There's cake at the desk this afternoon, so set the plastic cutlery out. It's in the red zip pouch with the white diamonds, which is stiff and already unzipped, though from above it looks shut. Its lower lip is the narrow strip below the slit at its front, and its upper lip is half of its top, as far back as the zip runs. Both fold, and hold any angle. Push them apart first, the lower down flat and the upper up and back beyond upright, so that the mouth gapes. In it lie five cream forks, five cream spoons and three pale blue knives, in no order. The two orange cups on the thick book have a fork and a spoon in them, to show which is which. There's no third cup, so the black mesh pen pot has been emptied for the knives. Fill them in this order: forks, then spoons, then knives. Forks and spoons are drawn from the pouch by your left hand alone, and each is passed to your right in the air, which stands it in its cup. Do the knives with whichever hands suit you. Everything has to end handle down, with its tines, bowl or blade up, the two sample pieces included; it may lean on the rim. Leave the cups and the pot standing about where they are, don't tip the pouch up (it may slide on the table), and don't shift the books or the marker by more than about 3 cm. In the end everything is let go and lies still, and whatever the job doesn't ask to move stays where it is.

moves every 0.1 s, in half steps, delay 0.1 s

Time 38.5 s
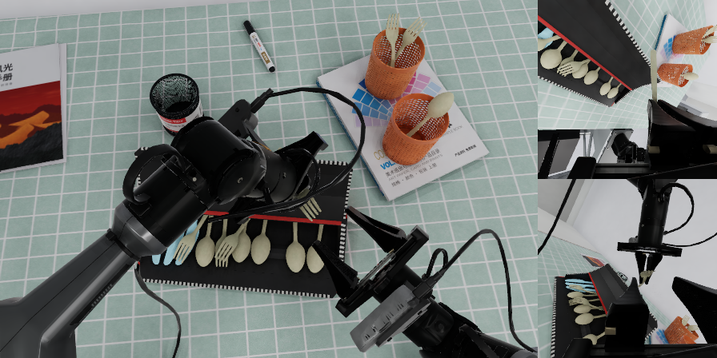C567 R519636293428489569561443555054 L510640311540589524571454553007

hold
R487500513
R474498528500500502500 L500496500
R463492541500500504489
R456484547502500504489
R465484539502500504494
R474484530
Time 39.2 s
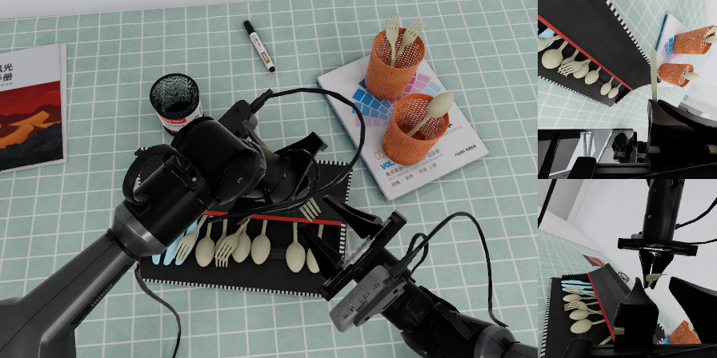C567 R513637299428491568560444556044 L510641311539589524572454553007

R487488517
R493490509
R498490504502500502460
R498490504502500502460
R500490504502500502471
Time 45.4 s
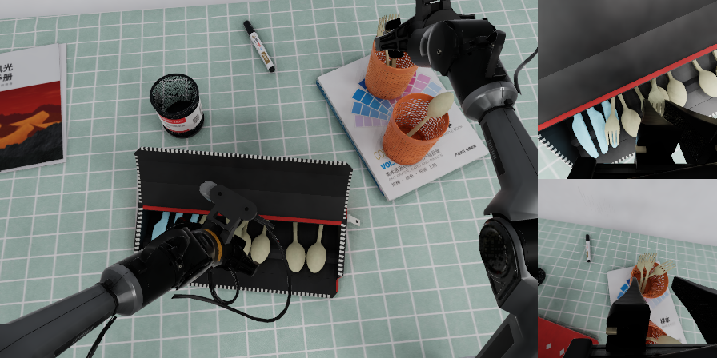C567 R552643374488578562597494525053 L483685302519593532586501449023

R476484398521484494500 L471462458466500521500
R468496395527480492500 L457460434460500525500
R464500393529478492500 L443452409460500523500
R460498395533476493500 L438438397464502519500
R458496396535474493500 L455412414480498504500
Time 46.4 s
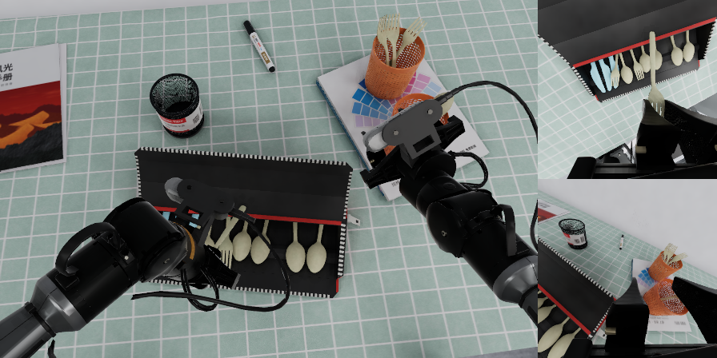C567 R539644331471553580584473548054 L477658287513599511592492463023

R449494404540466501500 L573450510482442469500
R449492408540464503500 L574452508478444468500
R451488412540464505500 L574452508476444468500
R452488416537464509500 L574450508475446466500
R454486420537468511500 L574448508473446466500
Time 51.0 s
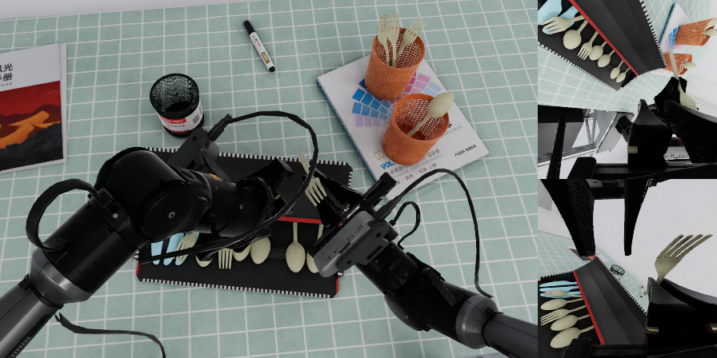C567 R514637314437503578568453556007 L500635298545587521569451554033

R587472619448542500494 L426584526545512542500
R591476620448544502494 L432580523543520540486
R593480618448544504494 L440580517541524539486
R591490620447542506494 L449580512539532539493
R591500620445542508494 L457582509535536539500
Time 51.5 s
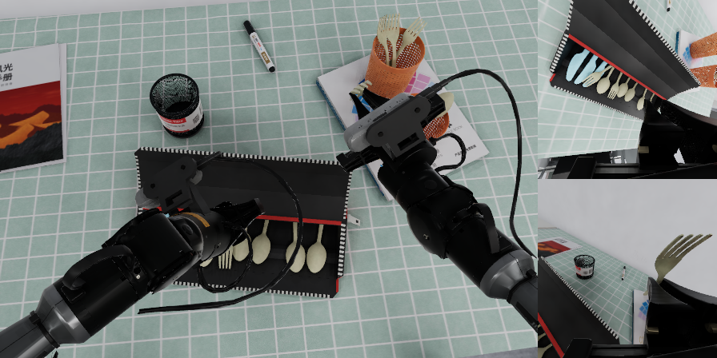C567 R530628339463529588584471545007 L485654301523589541587463533020

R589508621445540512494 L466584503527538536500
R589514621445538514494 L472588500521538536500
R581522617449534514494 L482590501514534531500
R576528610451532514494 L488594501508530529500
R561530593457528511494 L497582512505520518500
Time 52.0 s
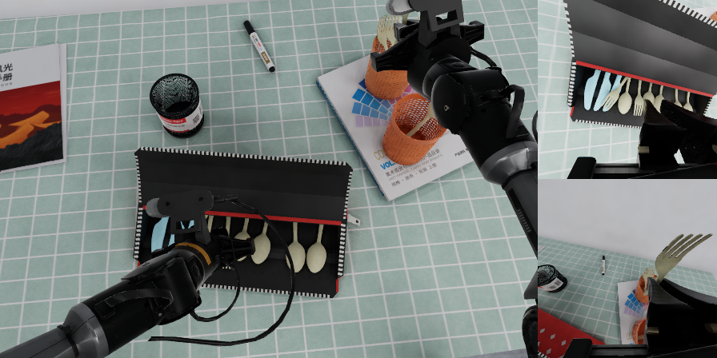C567 R546628366483557580596492527007 L479671301512586549598483506019

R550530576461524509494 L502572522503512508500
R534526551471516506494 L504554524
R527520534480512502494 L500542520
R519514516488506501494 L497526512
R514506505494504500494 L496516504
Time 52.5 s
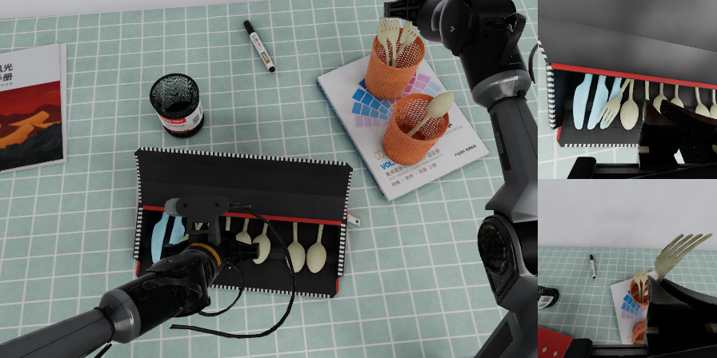C567 R553632380488572568599502515007 L480683304511586550599488498019

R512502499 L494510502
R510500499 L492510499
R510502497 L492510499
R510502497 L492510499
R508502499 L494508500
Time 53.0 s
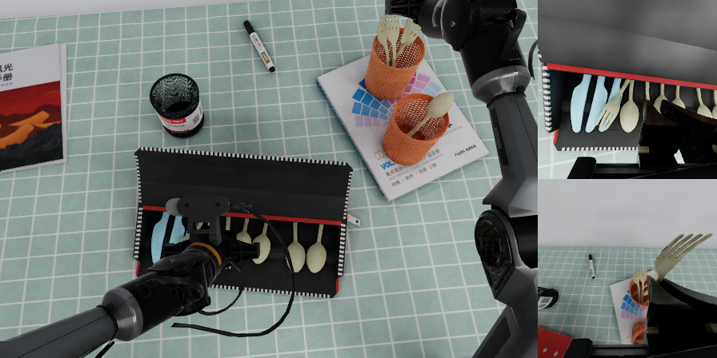C567 R553632381488573567599503514007 L480684304512586550599488498019

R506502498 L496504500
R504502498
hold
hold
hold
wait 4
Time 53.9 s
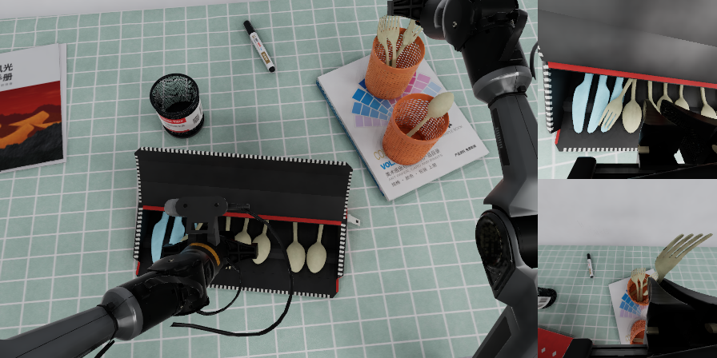C567 R554633381489574567599502513007 L479684304511586550599488498019

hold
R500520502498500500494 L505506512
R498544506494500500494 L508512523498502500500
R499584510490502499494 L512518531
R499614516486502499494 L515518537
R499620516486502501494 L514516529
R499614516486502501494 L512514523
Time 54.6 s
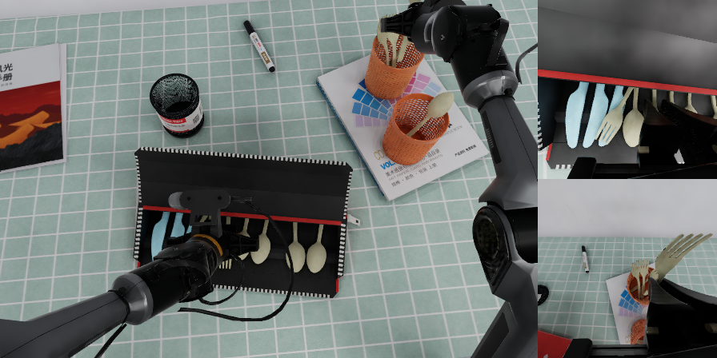C567 R554646381490578561599502513007 L479689308510587548599489498019

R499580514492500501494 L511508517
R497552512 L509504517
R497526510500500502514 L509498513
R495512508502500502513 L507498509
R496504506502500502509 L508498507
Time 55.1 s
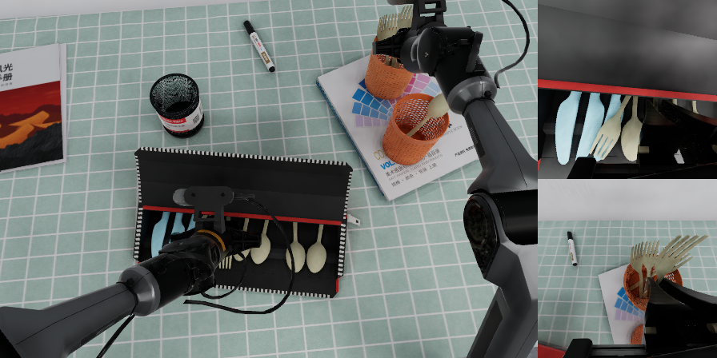C567 R555660382491582556599502512013 L480691310511587549599489497019

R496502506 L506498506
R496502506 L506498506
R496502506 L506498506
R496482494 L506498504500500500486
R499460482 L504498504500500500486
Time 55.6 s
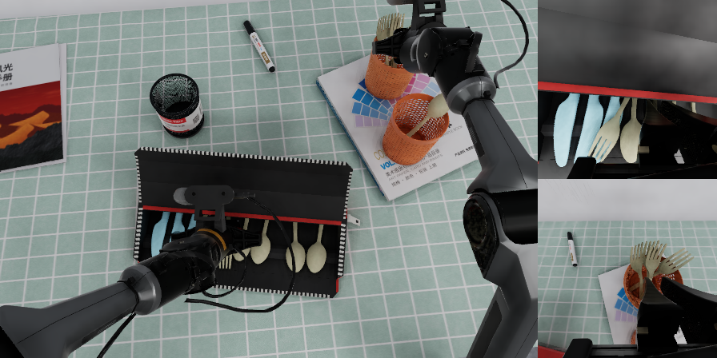C567 R555660382491582557599503512018 L480691311511587549599489497015

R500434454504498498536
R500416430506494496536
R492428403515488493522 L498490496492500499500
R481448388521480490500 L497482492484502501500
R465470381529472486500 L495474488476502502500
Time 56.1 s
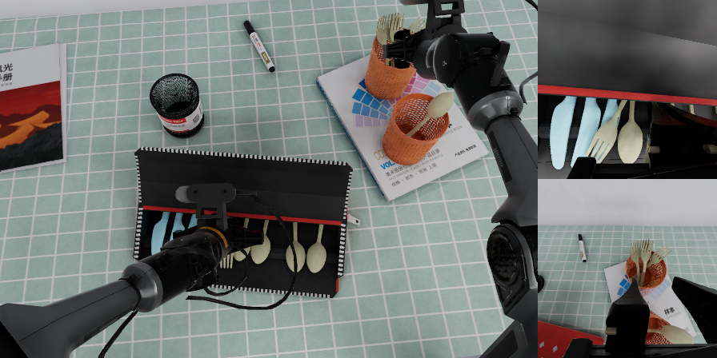C567 R555648370490579561599501514054 L482691311512588547599488497007

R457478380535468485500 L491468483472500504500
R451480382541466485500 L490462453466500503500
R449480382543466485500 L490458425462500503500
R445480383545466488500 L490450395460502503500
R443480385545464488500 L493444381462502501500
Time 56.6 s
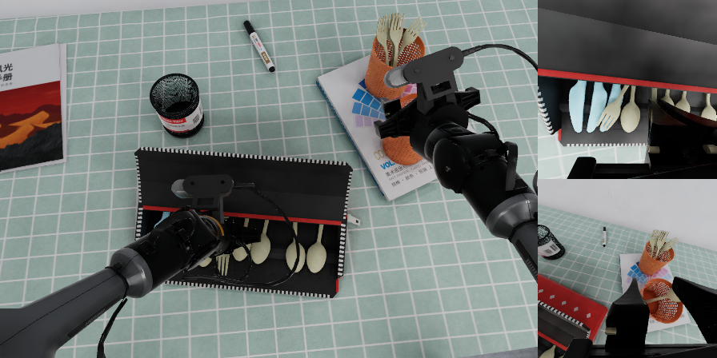C567 R548646344482564574593486534054 L480685304510596527599490500007

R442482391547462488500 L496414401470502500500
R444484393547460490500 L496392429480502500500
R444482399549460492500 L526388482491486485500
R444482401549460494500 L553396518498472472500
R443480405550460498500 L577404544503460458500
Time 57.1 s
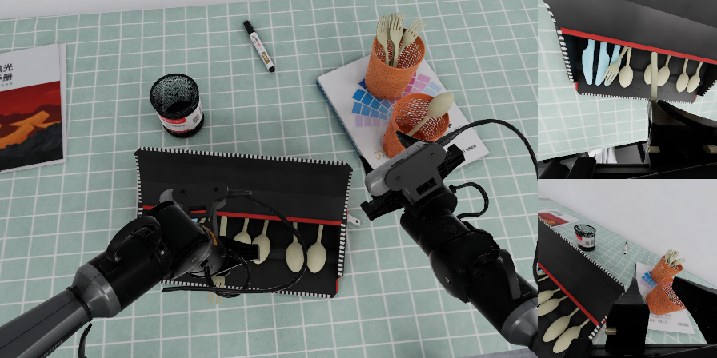C567 R538645322465541584581468550054 L482667292513598513599486505007

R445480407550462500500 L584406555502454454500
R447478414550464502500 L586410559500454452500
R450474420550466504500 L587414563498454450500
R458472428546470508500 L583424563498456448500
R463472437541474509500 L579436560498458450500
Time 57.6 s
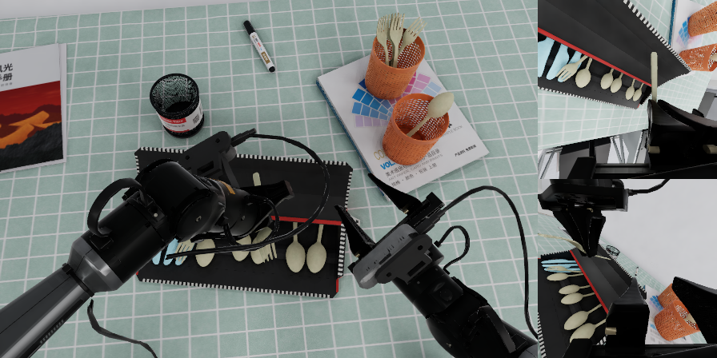C567 R528642305443513581568451555054 L499648304538589523584456533007

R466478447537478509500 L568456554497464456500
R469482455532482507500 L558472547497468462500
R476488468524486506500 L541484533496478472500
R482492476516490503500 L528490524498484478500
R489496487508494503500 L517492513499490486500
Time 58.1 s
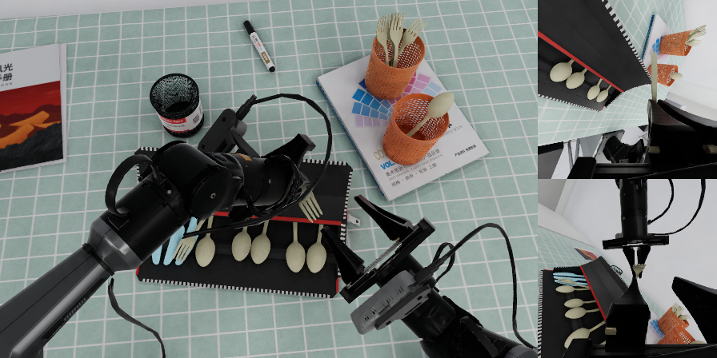C567 R522638297433492574564443551054 L511642314554578532560438550007

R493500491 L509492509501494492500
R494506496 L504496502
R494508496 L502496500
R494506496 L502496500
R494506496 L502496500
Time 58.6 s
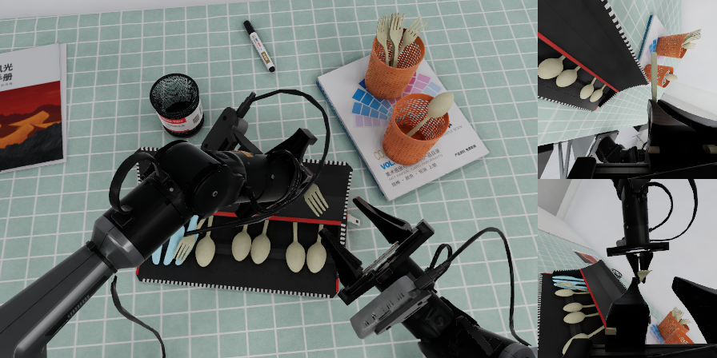C567 R522637297433489573564442550054 L512642315556576533557436552007

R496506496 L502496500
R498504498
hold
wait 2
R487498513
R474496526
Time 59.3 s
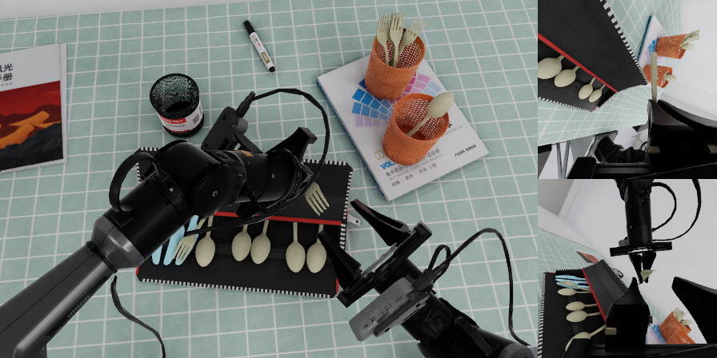C567 R521638296432490572563442551054 L512641315556576534556435552007

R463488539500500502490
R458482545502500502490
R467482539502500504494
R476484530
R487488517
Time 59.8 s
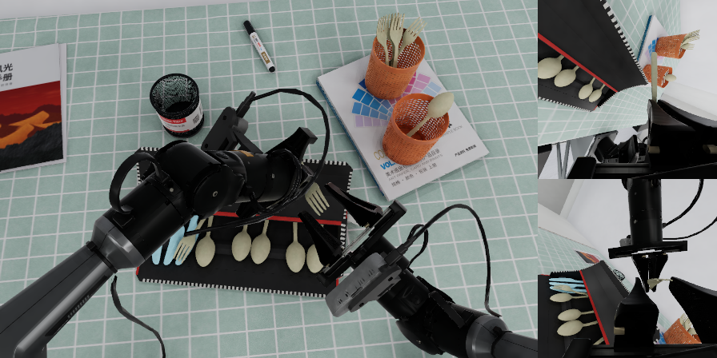C567 R514638303431491572562442553044 L512641315556576534556435552007

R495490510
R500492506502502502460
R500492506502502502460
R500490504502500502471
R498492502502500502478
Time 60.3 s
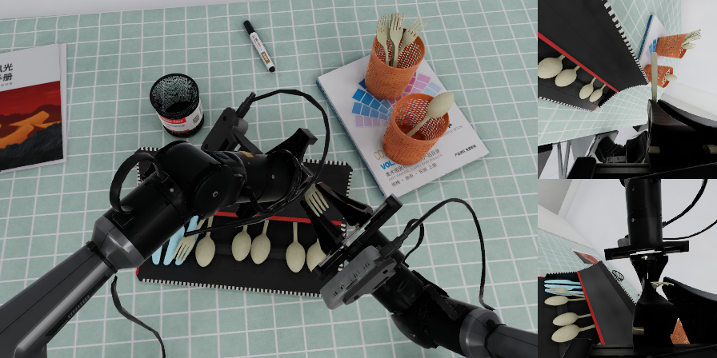C567 R513637304431491572563442552023 L512642315556576533556436552007

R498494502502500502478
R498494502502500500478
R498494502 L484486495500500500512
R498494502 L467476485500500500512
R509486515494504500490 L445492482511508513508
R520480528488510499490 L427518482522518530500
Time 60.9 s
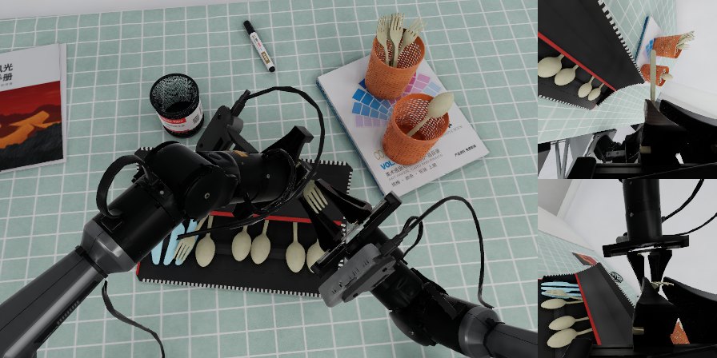C567 R513636305432489572563442551023 L511638314557574535555434551018

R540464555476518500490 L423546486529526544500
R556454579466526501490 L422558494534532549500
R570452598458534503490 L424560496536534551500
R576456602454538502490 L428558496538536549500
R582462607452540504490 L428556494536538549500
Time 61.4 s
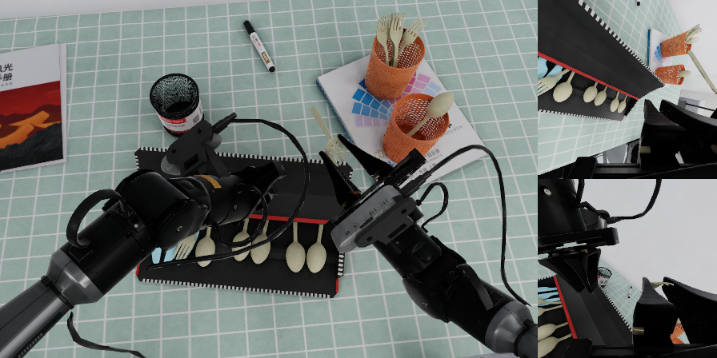C567 R520626319444502583572451550023 L497645310544580540578443527018

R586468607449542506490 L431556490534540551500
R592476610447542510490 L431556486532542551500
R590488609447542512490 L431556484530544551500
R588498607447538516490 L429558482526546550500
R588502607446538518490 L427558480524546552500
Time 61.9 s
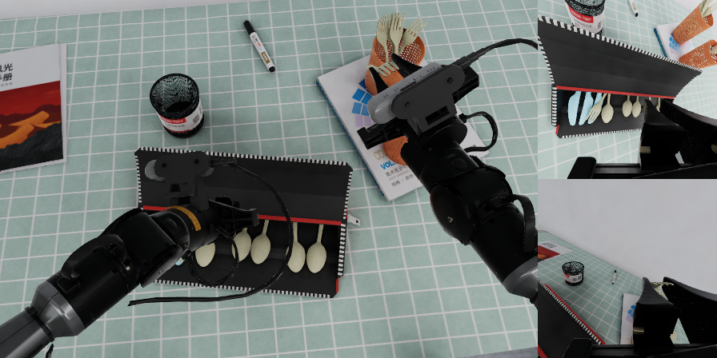C567 R536617342468527591587469539023 L484656307531582548595469492018

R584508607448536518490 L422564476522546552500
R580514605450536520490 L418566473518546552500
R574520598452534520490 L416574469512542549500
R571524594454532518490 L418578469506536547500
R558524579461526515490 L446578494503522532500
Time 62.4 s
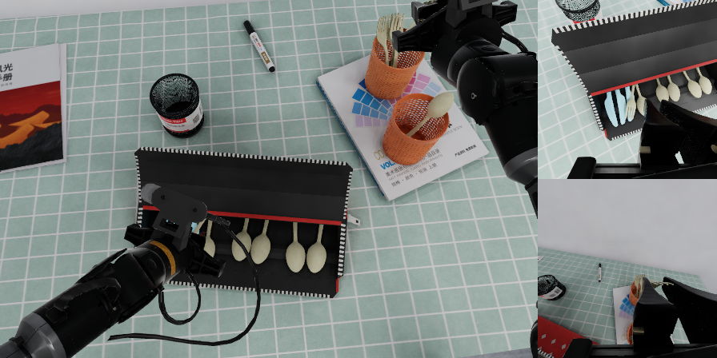C567 R551616365485553584597491522023 L469670300519585549592503460018

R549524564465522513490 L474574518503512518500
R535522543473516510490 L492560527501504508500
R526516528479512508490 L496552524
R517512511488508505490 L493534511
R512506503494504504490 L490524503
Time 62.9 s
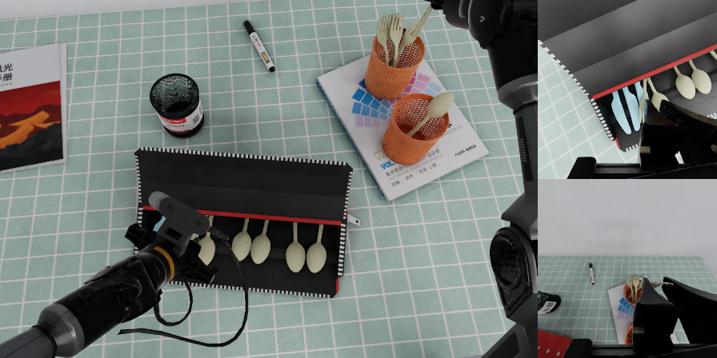C567 R558619378491567574599501511023 L466680302515585550588511454018

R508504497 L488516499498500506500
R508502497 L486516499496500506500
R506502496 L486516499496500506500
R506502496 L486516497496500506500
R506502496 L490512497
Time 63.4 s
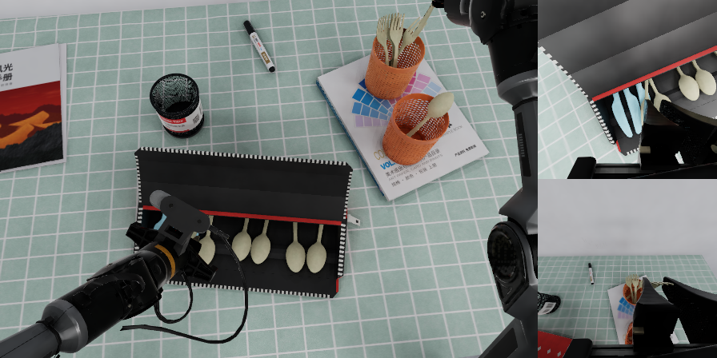C567 R559619378491568573599502510023 L466681303515585550588512453018

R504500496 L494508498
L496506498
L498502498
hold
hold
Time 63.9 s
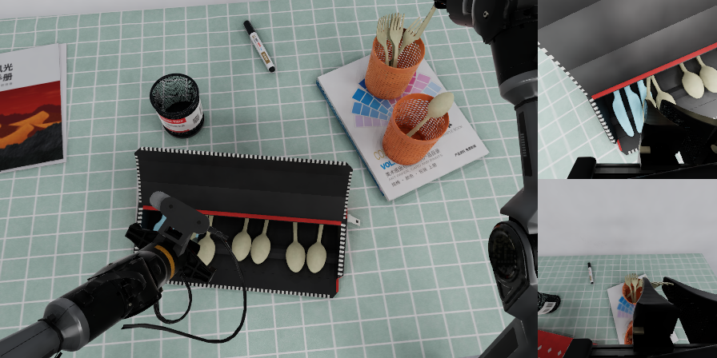C567 R559620378491568573600502509023 L465683303514586549588512453018

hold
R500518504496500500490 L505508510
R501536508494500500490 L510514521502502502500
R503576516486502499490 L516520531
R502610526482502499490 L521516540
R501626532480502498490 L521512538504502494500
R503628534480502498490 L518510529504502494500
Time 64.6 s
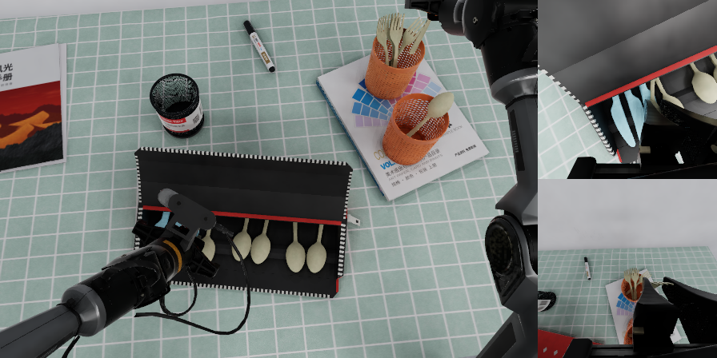C567 R559631379492574567600503509023 L466688306512587548587514453018

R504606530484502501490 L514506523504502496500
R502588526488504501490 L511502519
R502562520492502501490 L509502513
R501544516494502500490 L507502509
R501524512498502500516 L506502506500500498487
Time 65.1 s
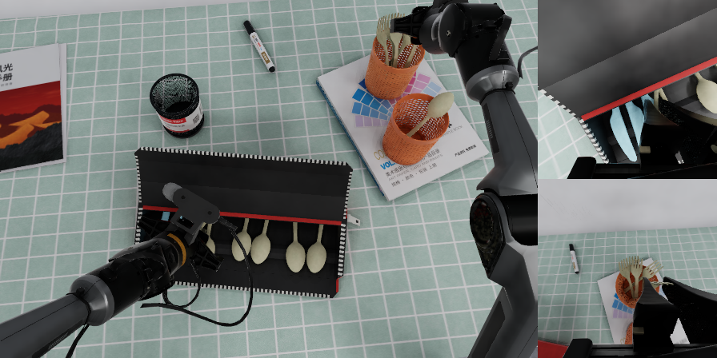C567 R560650383493581558600504507023 L467689308513586549587514452018

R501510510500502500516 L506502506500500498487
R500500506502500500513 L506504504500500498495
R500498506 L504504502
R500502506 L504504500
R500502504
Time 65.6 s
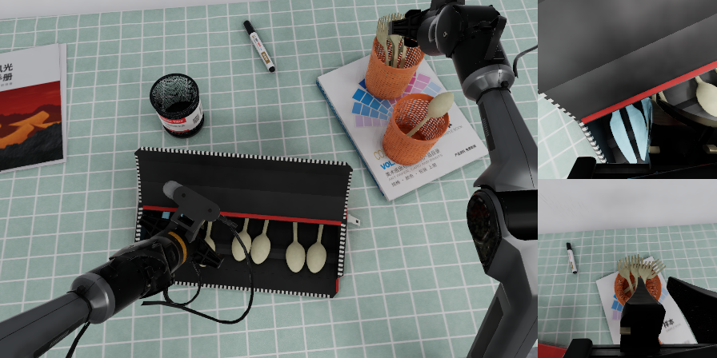C567 R560652384493582557600504506037 L467689309514586550587513452007

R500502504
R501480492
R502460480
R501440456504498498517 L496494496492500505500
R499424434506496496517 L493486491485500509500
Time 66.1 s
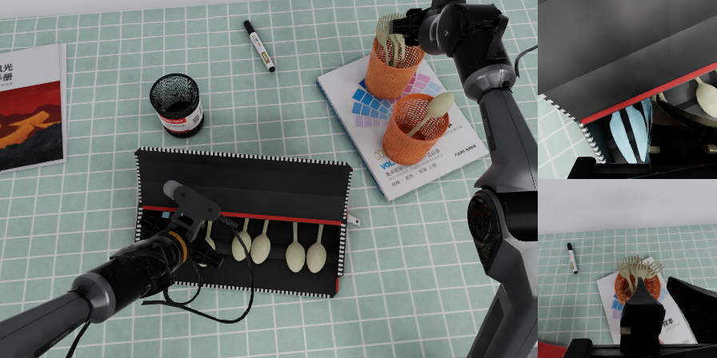C567 R560649383493582557600504506042 L468689310514586550587513453007

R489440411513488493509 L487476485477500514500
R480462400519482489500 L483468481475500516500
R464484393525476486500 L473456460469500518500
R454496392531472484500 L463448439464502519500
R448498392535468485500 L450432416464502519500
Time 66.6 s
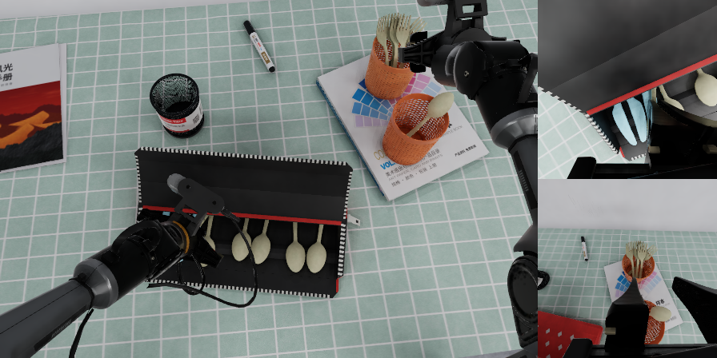C567 R558641364491576564599499515054 L465686305505594533586513450007

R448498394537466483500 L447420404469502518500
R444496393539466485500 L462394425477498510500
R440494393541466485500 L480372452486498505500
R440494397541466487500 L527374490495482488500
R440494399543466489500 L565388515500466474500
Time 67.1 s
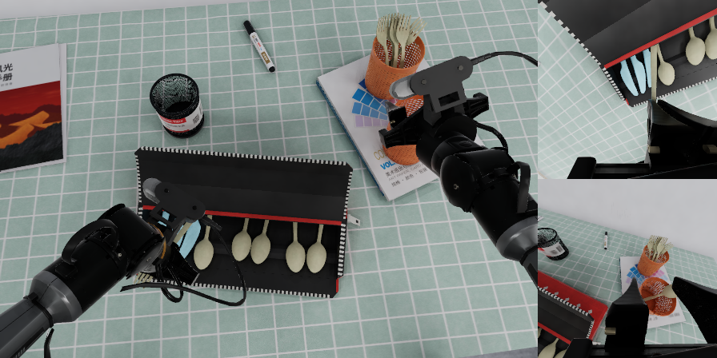C567 R548642341482560578592484534054 L457670293495599515586512450007

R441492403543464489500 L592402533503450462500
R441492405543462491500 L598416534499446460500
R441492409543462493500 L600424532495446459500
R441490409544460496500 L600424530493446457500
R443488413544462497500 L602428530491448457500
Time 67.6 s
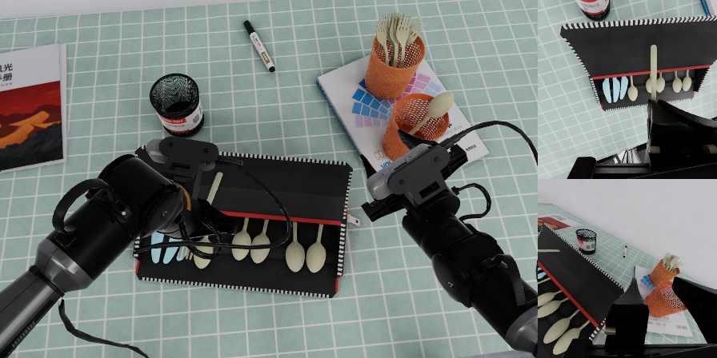C567 R538642322464538585581468549054 L476654302513598518598491482007

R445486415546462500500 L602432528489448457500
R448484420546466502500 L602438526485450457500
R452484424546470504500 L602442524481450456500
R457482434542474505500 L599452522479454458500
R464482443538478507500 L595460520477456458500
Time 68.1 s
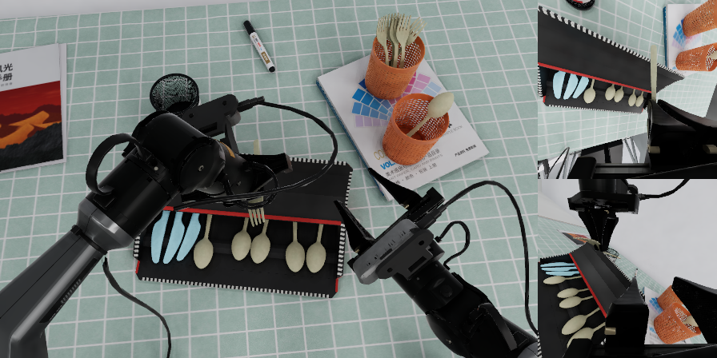C567 R527640306443512581568451555054 L497645312533592520591463521007

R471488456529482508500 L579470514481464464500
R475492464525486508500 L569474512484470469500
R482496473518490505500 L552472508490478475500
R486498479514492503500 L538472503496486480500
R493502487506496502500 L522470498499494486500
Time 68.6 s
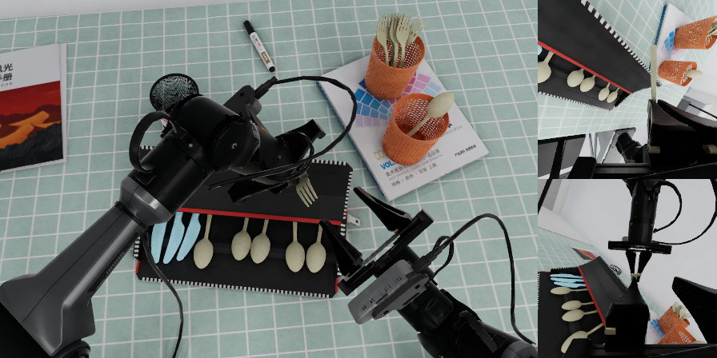C567 R522637300435493575565444552054 L511644317545588517574453548007

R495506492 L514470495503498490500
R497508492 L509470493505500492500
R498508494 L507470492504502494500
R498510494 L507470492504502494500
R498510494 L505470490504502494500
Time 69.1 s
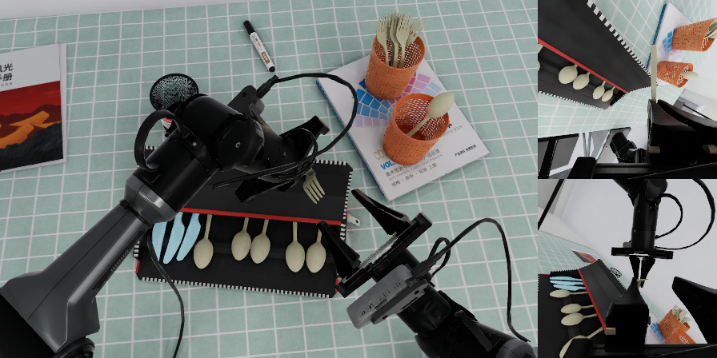C567 R521637299434491575565444551054 L513644317547586518571451550007

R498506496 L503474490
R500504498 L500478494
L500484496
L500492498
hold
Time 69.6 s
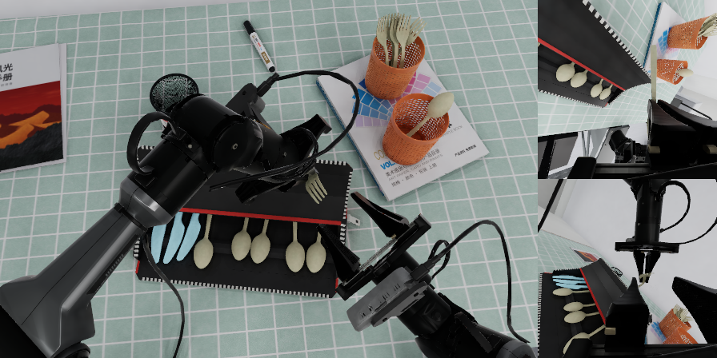C567 R521638298434492574565444552054 L513641316549585519571449549007

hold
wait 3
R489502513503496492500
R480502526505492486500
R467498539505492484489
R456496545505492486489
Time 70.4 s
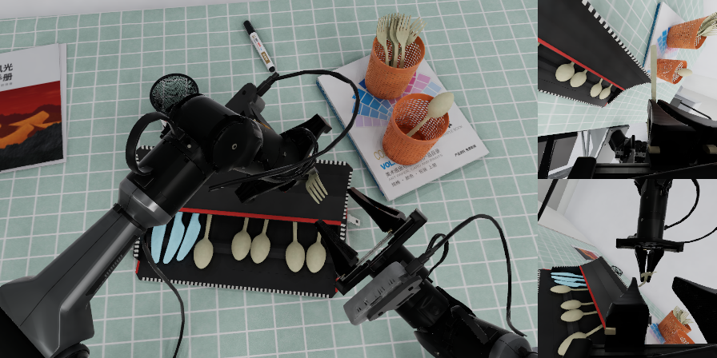C567 R520638301432493573562440552052 L513641316549585519570449549007

R463498539503496490494
R473498532
R484498519
R491500509
R496500506500498498460
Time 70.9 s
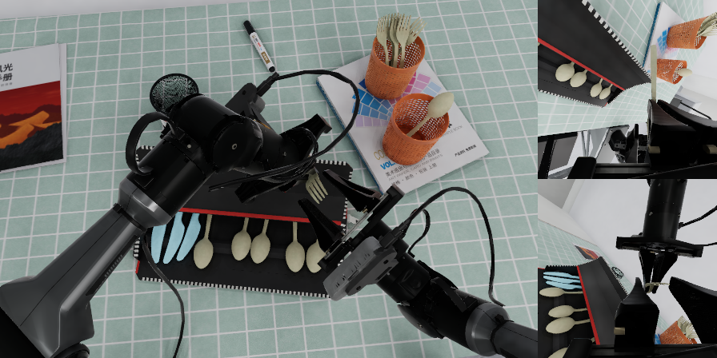C567 R514638307430495571558438552044 L513641316549585519570449549007

R498500504500500498460
R498498504500500498471
R496498502500500498479
R498500504498500498479
R500500504498500498479
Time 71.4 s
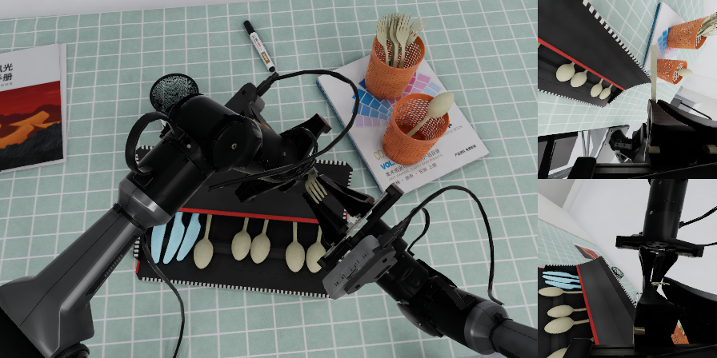C567 R514638307430495571558437552022 L513641316549585519570449549007

L482486495500500500513
L465470487500500502513
R515488513496508500490 L454500476505502516508
R532472527494516502490 L444542471507502535500
R562450557484530503490 L448582472514504549500
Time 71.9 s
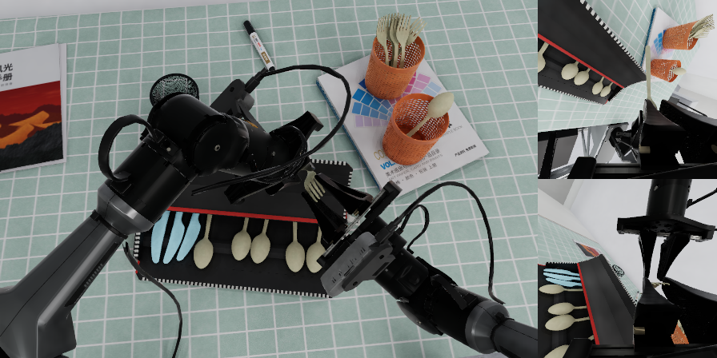C567 R514638308431498572556437553022 L509637314548585521571448548018

R586438581474542502490 L456594474518506554500
R603436598463552505490 L468590477524510550500
R608440603457554509490 L476584478526514548500
R608448607453554514490 L486580477529518544500
R606452609452552518490 L494578477529522542500
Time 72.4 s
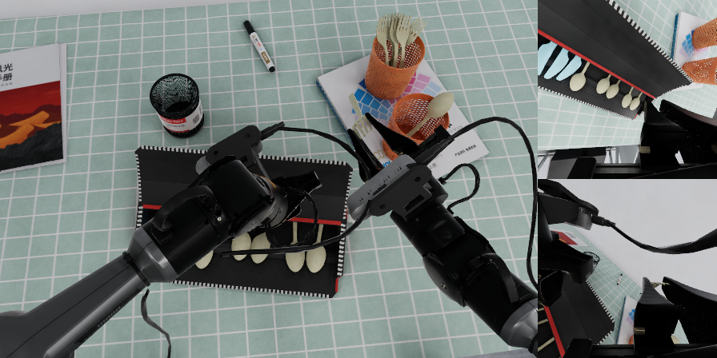C567 R531625326456514589571446544022 L503653306519593530588470536018

R600460610452548522490 L504576474529528540500
R591474612450544526490 L512578473527532538500
R581486615447540530490 L522582470523532538500
R573494616447538532490 L531584468521532536500
R561504617449534532490 L526584482516526529500
